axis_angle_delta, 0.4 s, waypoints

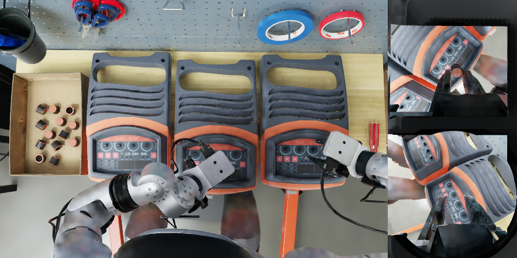R 187 -251 136, 23 58 -78, 92 -39 -2, 35. L 130 -17 132, 23 -34 -91, -81 -59 1, 20. Camera 153 0 855, 10 2 -99, 3 -100 -2

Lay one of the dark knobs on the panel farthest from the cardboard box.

right position: 0.4 0.2 0.3; rotation: 0.51 -0.84 0.20 0.8; gripper: 3.6
left position: 1.2 -0.9 -3.3; rotation: 0.46 -0.21 0.86 1.0; gripper: 1.5
